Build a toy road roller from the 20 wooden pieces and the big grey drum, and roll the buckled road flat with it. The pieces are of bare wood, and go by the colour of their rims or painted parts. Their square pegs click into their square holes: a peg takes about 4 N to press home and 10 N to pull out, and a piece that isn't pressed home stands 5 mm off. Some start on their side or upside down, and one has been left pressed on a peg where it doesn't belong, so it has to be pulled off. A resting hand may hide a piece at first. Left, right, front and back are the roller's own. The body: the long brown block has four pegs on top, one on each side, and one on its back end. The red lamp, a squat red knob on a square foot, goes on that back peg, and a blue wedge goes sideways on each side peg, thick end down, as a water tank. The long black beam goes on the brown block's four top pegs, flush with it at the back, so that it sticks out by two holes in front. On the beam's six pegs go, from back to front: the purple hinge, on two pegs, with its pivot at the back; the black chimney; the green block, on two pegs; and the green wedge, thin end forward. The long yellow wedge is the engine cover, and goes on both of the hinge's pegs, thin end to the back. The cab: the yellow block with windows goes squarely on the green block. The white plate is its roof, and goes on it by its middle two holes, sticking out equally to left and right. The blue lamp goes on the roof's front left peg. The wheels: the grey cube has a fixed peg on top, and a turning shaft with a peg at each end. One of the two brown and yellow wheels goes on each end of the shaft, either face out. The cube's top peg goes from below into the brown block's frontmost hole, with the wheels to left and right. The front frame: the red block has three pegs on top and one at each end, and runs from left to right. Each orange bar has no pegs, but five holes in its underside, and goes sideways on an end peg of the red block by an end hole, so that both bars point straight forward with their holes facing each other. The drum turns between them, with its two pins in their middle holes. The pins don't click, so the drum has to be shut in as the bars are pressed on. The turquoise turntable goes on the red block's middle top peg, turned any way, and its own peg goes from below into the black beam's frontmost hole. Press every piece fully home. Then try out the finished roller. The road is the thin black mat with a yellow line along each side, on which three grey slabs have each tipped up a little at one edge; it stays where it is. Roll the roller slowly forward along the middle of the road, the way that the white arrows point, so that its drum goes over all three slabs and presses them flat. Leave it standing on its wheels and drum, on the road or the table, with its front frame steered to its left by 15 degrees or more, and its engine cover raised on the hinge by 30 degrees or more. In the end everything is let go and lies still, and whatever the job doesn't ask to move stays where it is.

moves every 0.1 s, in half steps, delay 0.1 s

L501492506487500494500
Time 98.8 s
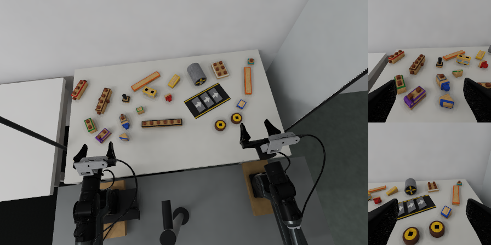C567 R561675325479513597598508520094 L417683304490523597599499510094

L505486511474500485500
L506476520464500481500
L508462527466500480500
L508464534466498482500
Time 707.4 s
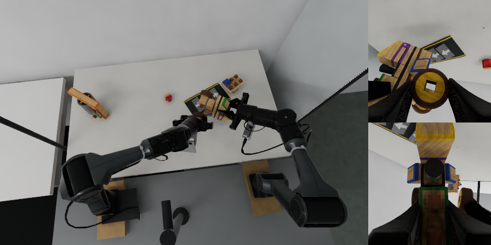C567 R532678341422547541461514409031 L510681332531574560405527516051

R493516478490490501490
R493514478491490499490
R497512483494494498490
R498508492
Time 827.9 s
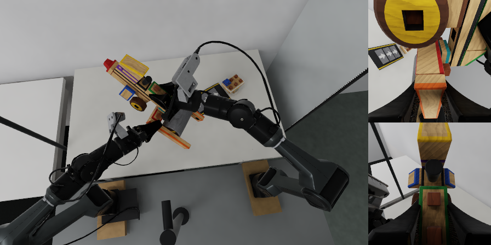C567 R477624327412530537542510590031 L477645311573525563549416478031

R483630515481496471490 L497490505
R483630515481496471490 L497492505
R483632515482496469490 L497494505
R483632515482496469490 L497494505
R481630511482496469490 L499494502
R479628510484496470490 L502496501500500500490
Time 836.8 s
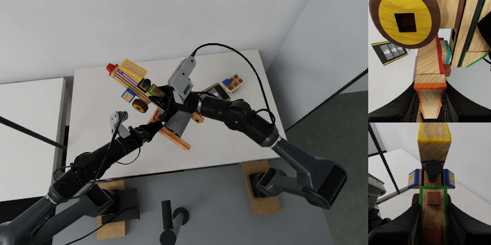C567 R476629328415536539545508589031 L477649312572530563550415484031

R491550503493496488490 L503492499
R491550503494496487490 L503492499
R491550503494496487490 L503492499
R491548503493498488490 L503494499
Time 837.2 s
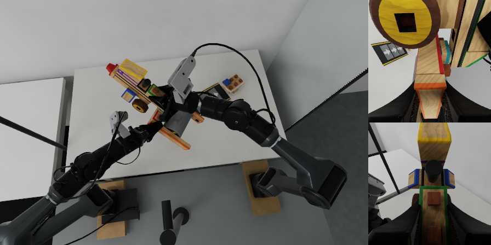C567 R476629328415536539544508589031 L477649312572530563550415484031

R493544503493498488490 L502492501
R494536501494498491490 L502490501
R497532501496498492490 L501488503
R497528501497498493490 L501486503
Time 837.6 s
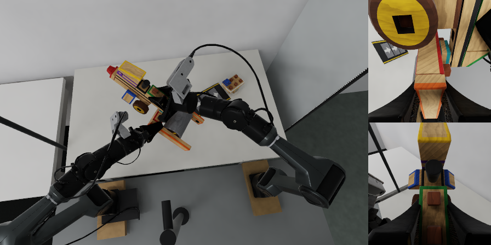C567 R475631328416538538544508589031 L477651312572531562550414485031

R497524501497498493490 L501488503
R497520498497498493490 L501486503
R497518498 L501486503
R497516498 L501486503
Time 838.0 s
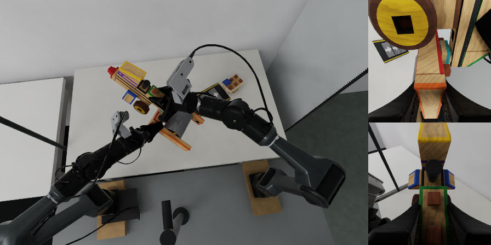C567 R475632329416539538544508589031 L478651312572532562550414486031

R497516498 L499486502
R497514498 L499486502
R498512496 L499486502
R498512496 L499486502
R497512498 L499486502
R498510499 L499486502
R498508499 L499488502
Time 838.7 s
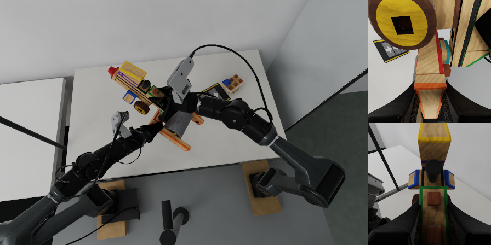C567 R475632329416539538545508589031 L478651312572532562550415486031

R499510497 L499488502
R499508497 L499488502
R499508497 L499488502
R498508499 L500490500
R498508499 L500490500
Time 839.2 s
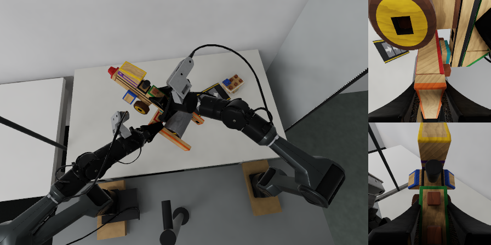C567 R475632329416539538545508589031 L478651312572532562550415486031

R502504501501500503490 L502496501
R503500502 L503502499499500497490
R505498503501500506490 L504508498
R505496503501500506490 L504510498
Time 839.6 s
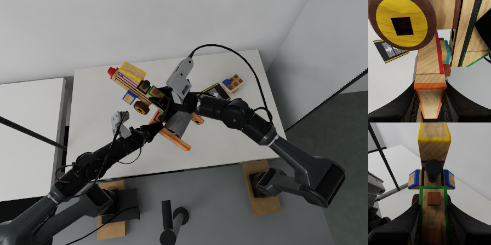C567 R475632329416539538544508590031 L478652312572532562550415486031

R507492504502502508490 L503514495497502501490
R507484507503502514490 L502516494496502502490
R509482508503504514490 L502516494
R507482507501504513490 L503514495
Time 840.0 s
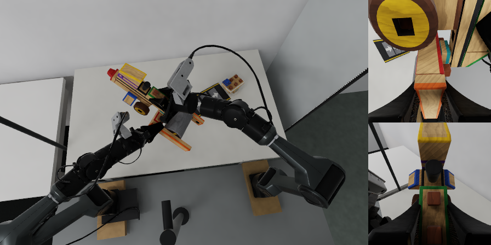C567 R475633328415537536542507591031 L478652312572532562550414487031

R507482507499506509490 L504512493
R506480509499506509490 L504512493
R507480507499506509490 L504512493
R507480507500506507490 L504512493
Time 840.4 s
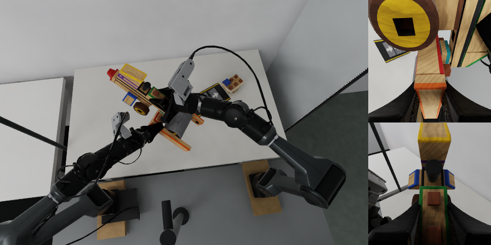C567 R475633328414536536541508591031 L478653312571532562550414486031

R507482507500506507490 L504512493
R506484506500504507490 L503512495
R504486505502504504490 L502512494
R502488504 L502512494
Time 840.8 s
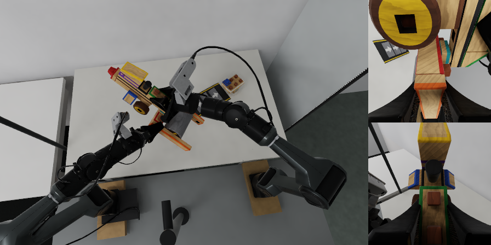C567 R476633329414535537543510590031 L478652312571531563549414486031

R502488504 L502512494
R502490504 L502512494
R502490504 L502512494
R502490504 L501510496
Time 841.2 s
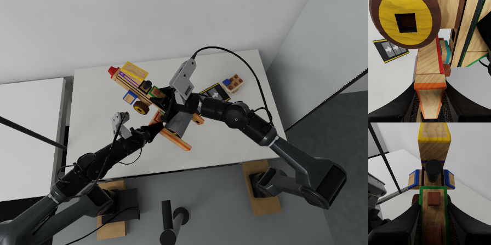C567 R476633329414535537543510590031 L478652312571531563549414486031

R501490503 L501510496
R501490503 L501510496
R502490504 L501510496
R502490504 L501508496
R502490504 L501508496
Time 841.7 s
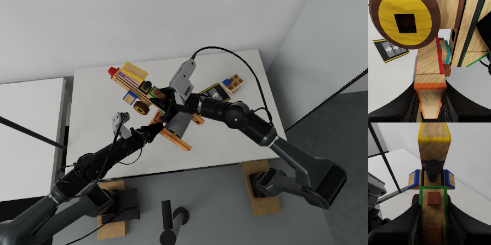C567 R476633329414535537543510590031 L478653312572531563549414486031

R502490501 L500508500
R503488499502500504490 L499510502497500501490
R504488498 L499510502
R503488495499500504490 L498512503499498502490
R504490498 L498514503
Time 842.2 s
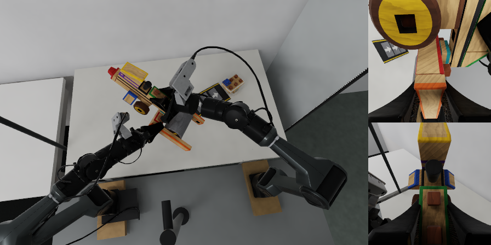C567 R476632328414535537543508590031 L478652312572530563549414485031

R504490498 L498514503
R504490498 L496512502496498502519
R502490497 L496512502496498502519
R502490497 L498512503496498502516
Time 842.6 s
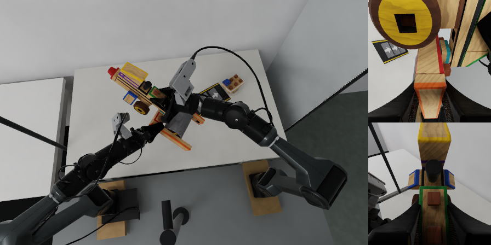C567 R476632329414534538543508590031 L478653311572531562550415485047

R502494494 L497510505
R501496491 L497506505
R501498491 L497504505
R501500491 L497500505
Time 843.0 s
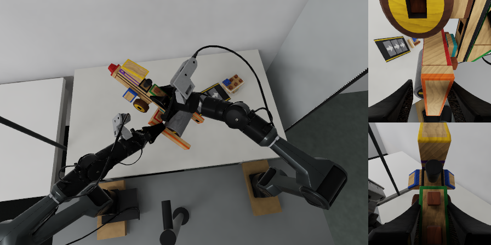C567 R476631330414533539544509589031 L478654311572532562550415486049

R500502493 L476490489
R500502493 L454482475498498499500
R499504494 L443476455
R499502497 L446476443499502502500
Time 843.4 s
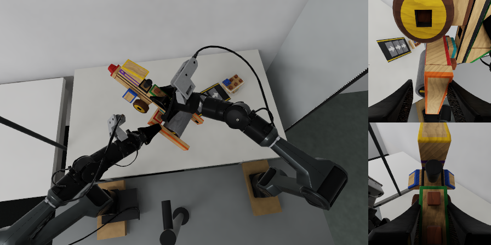C567 R476631329414533538543510590031 L474652309571532563550414487049

R485524509503494488490 L468488457
R471550519505488477490 L487496477
R471548519504488479490 L497496493
R467566524505484474490 L500496500
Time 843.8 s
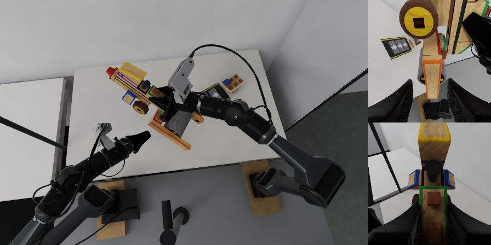C567 R474634329414537535540507591031 L468650303571531563550415486049

R465574525505482470490 L500496500
R472556520505484477490 L500494500
R473562518503482478490 L500496500
R473570518502478475490
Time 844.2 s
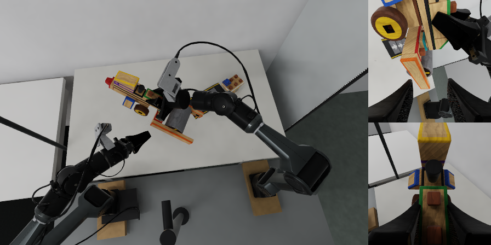C567 R470644333417548529533500594031 L468649303571532563551415486049

R477558513502480479490
R479568510500476478490
R480574508501472477490
R483566503502474479490
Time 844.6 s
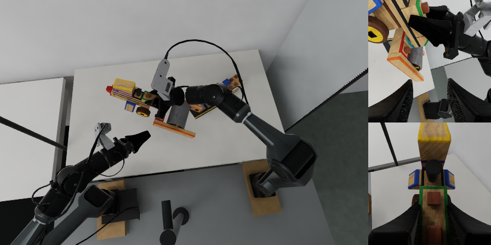C567 R466654337421557522523495597031 L468649303571532563550415486049

R487572501499470480490
R491578499496466481490
R493566496495468482490
R498558489493470486490
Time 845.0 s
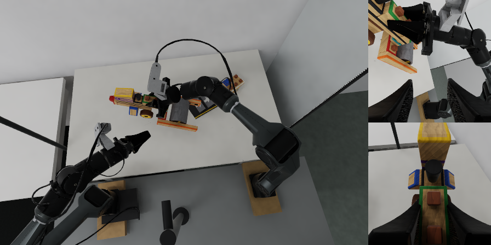C567 R464667342425565513509491599031 L468649303571532563550415486049

R498548482491472489490
R501544477491472492490
R504542476490470493490
R506542473488470492490
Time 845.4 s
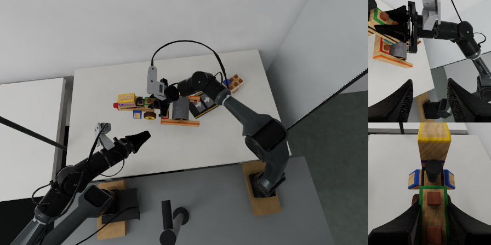C567 R464677345429570505498490600031 L468649303571532563550415486049

R505540470487470494490
R509538465486468496490
R510538463485468497490
R512538460482466498490
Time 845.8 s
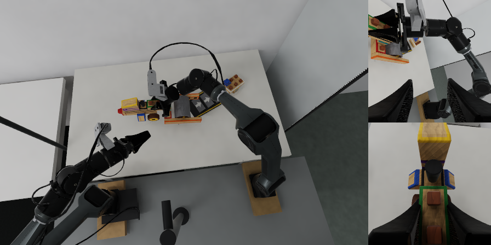C567 R465686347432574498487491599031 L468649303571532563550415486049

R511536457482466498490
R510516452481472500490
R510510449482476502490
R508506448482480502490
